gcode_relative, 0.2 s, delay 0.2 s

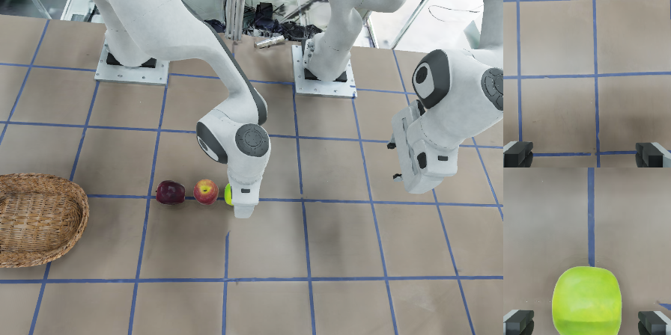R 548 33 96, 1 0 -100, 100 0 1, 78. L 523 407 267, -1 0 -100, 100 -3 -1, 77. Camera 809 -25 847, -40 11 -91, 0 99 12

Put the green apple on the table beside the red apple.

T1 G91 G1 X-33.4 Y-14.9 Z23.9
T2 G91 G1 X0.0 Y0.0 Z0.0 A0.0 B0.0 C0.0 S78.0
